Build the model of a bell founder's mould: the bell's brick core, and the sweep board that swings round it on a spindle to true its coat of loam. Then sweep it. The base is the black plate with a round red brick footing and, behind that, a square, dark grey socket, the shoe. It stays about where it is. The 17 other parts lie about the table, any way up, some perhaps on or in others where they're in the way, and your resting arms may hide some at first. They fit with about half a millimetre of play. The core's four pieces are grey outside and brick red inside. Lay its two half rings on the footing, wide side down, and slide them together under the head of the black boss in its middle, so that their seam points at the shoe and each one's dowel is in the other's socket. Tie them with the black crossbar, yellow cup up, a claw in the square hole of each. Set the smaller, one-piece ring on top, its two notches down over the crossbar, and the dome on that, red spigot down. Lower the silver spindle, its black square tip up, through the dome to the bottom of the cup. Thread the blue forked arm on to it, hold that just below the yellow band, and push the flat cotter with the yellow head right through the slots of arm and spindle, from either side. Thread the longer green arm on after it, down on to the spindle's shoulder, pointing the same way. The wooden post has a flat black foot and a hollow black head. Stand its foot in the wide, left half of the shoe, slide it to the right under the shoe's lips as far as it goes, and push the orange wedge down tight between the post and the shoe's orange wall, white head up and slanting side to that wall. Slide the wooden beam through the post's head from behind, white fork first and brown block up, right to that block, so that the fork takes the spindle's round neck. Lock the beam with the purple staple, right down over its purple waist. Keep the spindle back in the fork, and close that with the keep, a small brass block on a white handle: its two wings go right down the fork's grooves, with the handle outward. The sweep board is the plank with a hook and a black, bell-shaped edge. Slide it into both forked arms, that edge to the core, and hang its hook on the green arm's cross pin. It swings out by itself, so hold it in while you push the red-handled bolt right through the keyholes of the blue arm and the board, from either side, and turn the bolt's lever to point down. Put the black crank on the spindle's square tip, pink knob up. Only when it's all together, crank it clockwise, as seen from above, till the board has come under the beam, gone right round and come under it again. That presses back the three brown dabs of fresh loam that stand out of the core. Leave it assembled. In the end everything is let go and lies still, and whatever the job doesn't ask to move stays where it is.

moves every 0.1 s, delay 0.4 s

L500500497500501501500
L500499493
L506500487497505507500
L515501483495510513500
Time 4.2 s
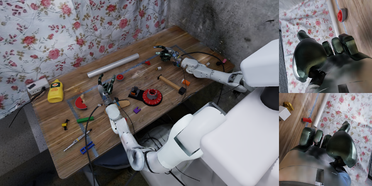C554 R530712500404473501508469405095e646686406 L452712436542482589421542546095e506688299

L526503482493515519488
L534505483492518522488
L538505485491519523500
L539505487491518523500
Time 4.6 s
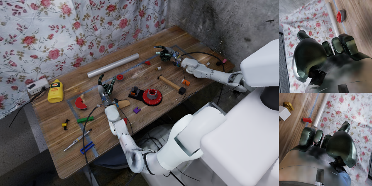C554 R530712500404473501508469405095e646686406 L454711432550489586421535550095e504686296

L541505490492519523500
L543505491492519523500
L542504492492519523500
L542502493492519523500
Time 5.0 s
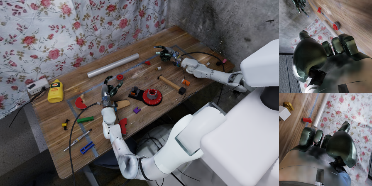C554 R530712500404473501508469405095e646686406 L468713427568519571427518566083e497680289

L543504494492519523500
L544503495492519523500
L545505496492520523500
L547505497492520523500
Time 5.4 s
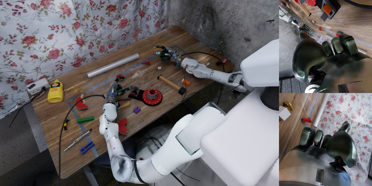C554 R530712500404473501508469405095e646686406 L485717423573550547443506582083e491673286

L544507499494517520500
L541507500495515517500
L529509500496510511500
L520506502499506506500
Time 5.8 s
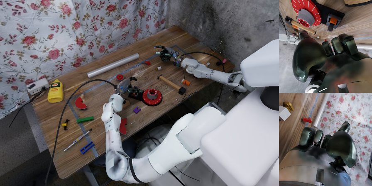C554 R530712500404473501508469405095e646686406 L504721420559579518469502595083e487669287

L509505501500502503500
L506503500
L503501500
L502502500
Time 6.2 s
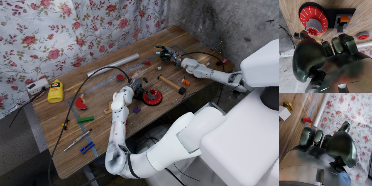C554 R530712500404473501508469405095e646686406 L514725420548587508480502598083e485668290

L502502500
hold
hold
hold
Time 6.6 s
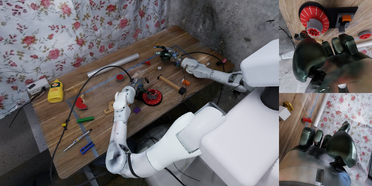C554 R530712500404473501508469405095e646686406 L515725420548588508480502598083e486669290

L502509499499501500500
L504518499
L508523500
L512523501500501500500
L513520500
L510517499
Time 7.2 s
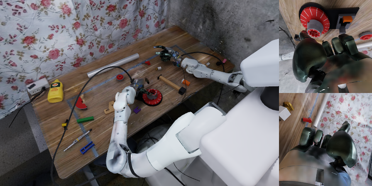C554 R530712500404473501508469405095e646686406 L516730420547588507481503598083e487670291

L506511500
L505509500
L504505500
L502502499
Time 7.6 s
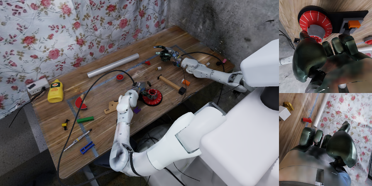C554 R530712500404473501508469405095e646686406 L520737421547588507482502598083e489673293

L501500499500500500460
L500500500500500500460
L500500500500500500460
L500500500500500500460
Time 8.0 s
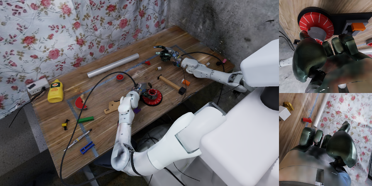C554 R530712500404473501508469405095e646686406 L521738421548588506482503598073e489674293

L500500500500500500460
L500496500
L500492500
L500478501
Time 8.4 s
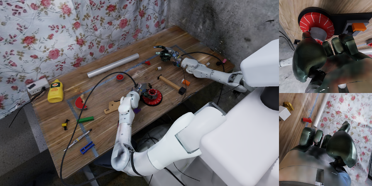C554 R530712500404473501508469405095e646686406 L521738420548588506482503598062e489674293

L500467501
L499463502
L499465502
L499478502
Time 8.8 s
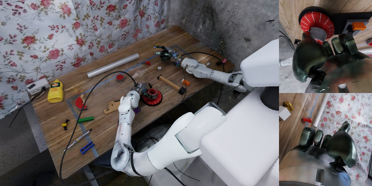C554 R530712500404473501508469405095e646686406 L521736420548588506482504598062e489673292

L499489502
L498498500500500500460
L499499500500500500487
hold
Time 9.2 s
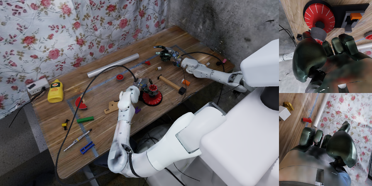C554 R530712500404473501508469405095e646686406 L522724421548588506482503598048e487670291

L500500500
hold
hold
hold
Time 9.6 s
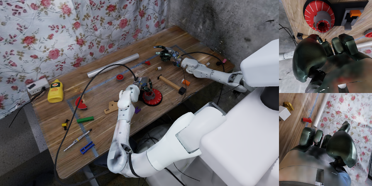C554 R530712500404473501508469405095e646686406 L521723420548588506482503598000e486670291

L497496500
L494492501
L482491507500498501530
L472491512501497502530
L472500515501497502519
L477508515501497502500
L489511510
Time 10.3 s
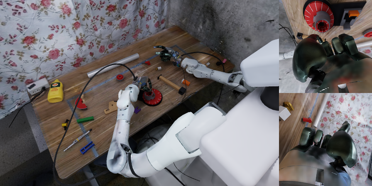C554 R530712500404473501508469405095e646686406 L517722422547588507481503598017e486669292

L497510506
L502506503
L502504502
L502501501
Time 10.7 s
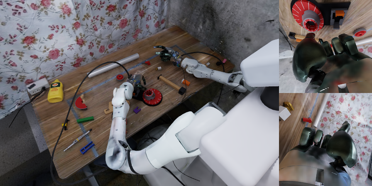C554 R530712500404473501508469405095e646686406 L509724426545589509477501597027e485669294

hold
hold
hold
L505507501502500500500
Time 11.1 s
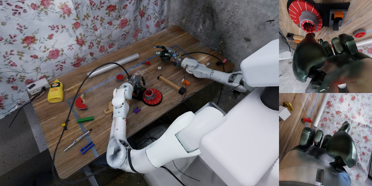C554 R530712500404473501508469405095e646686406 L510726426545589509477502597027e486670295

L509513501503499501500
L514523499
L517527499
L514523500
L510518500
L506513500
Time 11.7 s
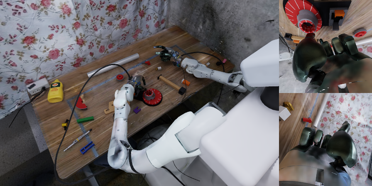C554 R530712500404473501508469405095e646686406 L512729427543589513476498597027e487672295

L505511500
L504507499
L503503499
L501501499500499500472
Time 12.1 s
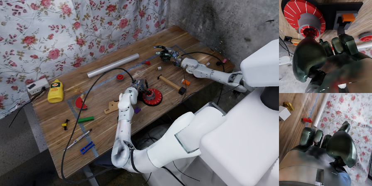C554 R530712500404473501508469405095e646686406 L515736428544589512476498597027e490675297

L501501499500499500472
L501501499500500500493
L500501499500500500494
L500501499500500500494
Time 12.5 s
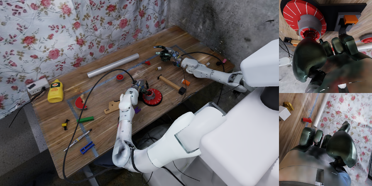C554 R530712500404473501508469405095e646686406 L516737428544589512476498597010e490675297

L500497499
L500493499
L500480500
L500468501
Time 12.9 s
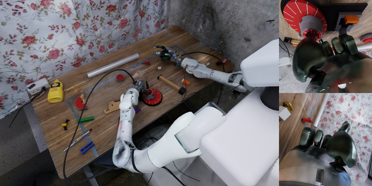C554 R530712500404473501508469405095e646686406 L516737428544589512476498597009e490675296

L500462502
L500464502
L499477502
L499489503
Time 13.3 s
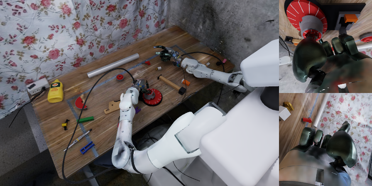C554 R530712500404473501508469405095e646686406 L517732427544589512476499597009e489674295

L499497502
L500497501
L500497501
L500497501
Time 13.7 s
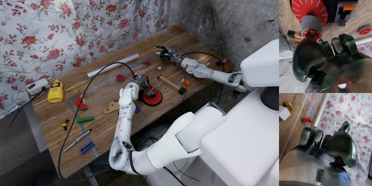C554 R530712500404473501508469405095e646686406 L517723427544589512476499597009e488672294

L499498501
L499498501
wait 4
L498497501
L496493501
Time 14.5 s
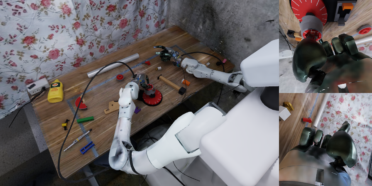C554 R530712500404473501508469405095e646686406 L516722428544589512476498597009e487671294

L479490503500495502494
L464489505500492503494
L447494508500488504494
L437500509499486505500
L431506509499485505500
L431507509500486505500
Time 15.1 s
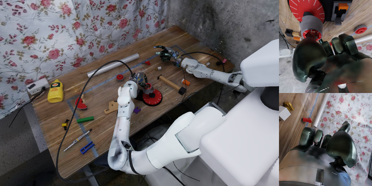C554 R530712500404473501508469405095e646686406 L509719429541590515470498596000e486670294

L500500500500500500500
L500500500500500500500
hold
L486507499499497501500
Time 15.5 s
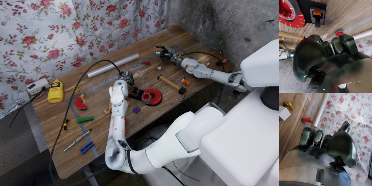C554 R530712500404473501508469405095e646686406 L484720432532592521453496588000e485668294

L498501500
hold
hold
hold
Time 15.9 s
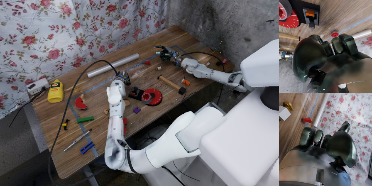C554 R530712500404473501508469405095e646686406 L484720432532592521453496588000e484668294

hold
L500494497
L499487495
L505484487500498499500
L511486479500497498500
L530503468501496496530
L541517461501495495530
L546532464499496494520
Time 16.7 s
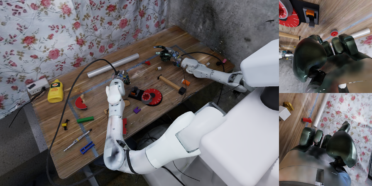C554 R530712500404473501508469405095e646686406 L485714430532592522452496587000e485667290

L541536473498497495500
L527530485499498497500
L520524493
L510515498
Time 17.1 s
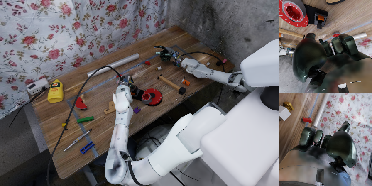C554 R530712500404473501508469405095e646686406 L496718419535590526447496584027e487667281

L506510499
L503505499
L502503499
L501502499
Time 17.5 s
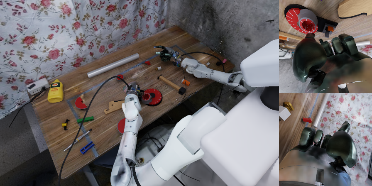C554 R530712500404473501508469405095e646686406 L503727416537589526445498584027e491670277

L501502499
L501502499
hold
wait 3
L503507502499500499500
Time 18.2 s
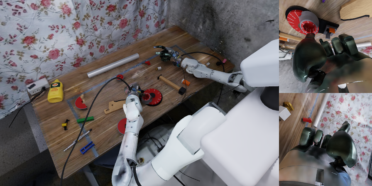C554 R530712500404473501508469405095e646686406 L504728416537589526445498583027e492671277

L506513505499501498500
L509519507
L509521508
L509519507
L508514505
L505509505
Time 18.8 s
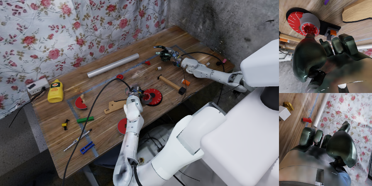C554 R530712500404473501508469405095e646686406 L506733417538589525445500584027e493673279

L504506504
L502502503
L500499502
L499498502500500500471
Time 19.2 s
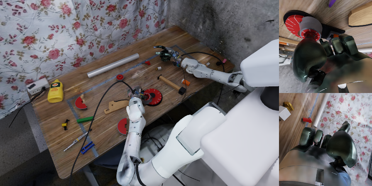C554 R530712500404473501508469405095e646686406 L509739419539589525445500584027e495676281

L499498502500500500471
L499498501500500500492
L500499501500500500492
L500499500500500500492
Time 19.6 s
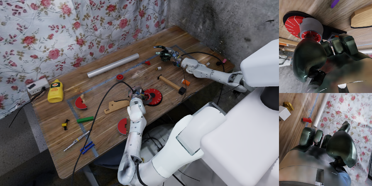C554 R530712500404473501508469405095e646686406 L509740419539589525446500584011e496677282

L500495500
L500491500
L499486500
L499484500
L499482501
L499482500
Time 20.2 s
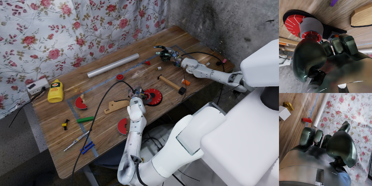C554 R530712500404473501508469405095e646686406 L510738420539589525446501584011e495676282

L499488500
L499494501
hold
hold
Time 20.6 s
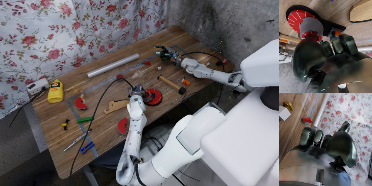C554 R530712500404473501508469405095e646686406 L510732420539589525446501584011e494675281

hold
L498496500
L497493501
L485489504499497501492
L475487506499494502492
L455487511499490503492
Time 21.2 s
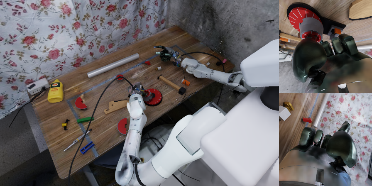C554 R530712500404473501508469405095e646686406 L509731420539589525446501584011e494675281

L442490515498487504492
L433495517498485505492
L434497518498485505492
L434502517498485504492
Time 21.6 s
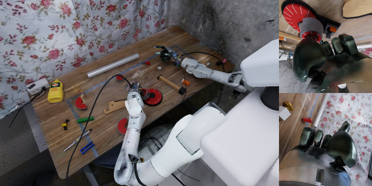C554 R530712500404473501508469405095e646686406 L498727422534590526438501578011e492674284

L435504517498485504492
L435507517497485504492
L436508518497485504492
L437512518498486504492
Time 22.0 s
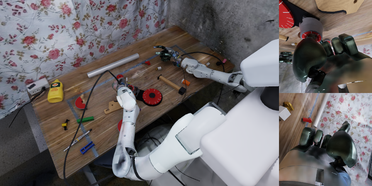C554 R530712500404473501508469405095e646686406 L475727427524593528425500566011e491674292

L437514517498486504492
L449517513498489503492
L462516511498491502492
L479513506499495501492
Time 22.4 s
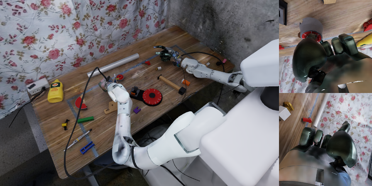C554 R530712500404473501508469405095e646686406 L450731433514595529413498549011e490675304

L491509504
L497505502
L499504501
L500502500
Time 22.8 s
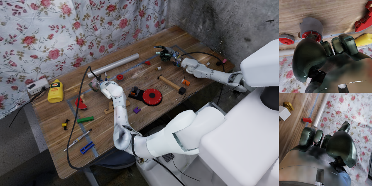C554 R530712500404473501508469405095e646686406 L434738437507596527407496538011e491674315

hold
hold
hold
L500504500
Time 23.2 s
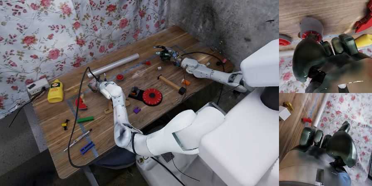C554 R530712500404473501508469405095e646686406 L433739437507596528407496537011e491674317

L501506500
L501510499
L501510499
L501511499
L501509499
L501508499
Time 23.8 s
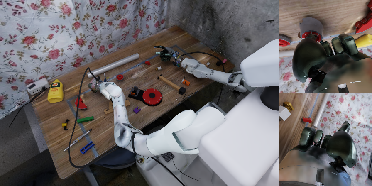C554 R530712500404473501508469405095e646686406 L433741437507596528407496537011e491675318

L501508499
L501508499
L501507499
L501505499
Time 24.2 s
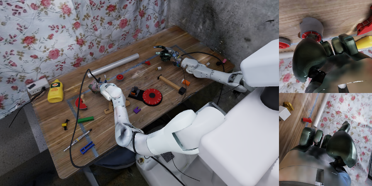C554 R530712500404473501508469405095e646686406 L433744437507596528407496537011e492675318

L501503499
L501502499
L501502499
hold
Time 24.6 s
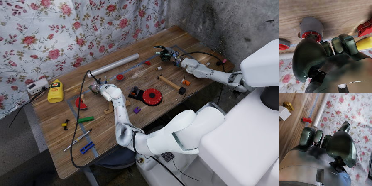C554 R530712500404473501508469405095e646686406 L433745437507596528407496537011e493675319

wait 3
L500500500500500500522
L500500500500500500522
L500500500500500500515
hold
hold
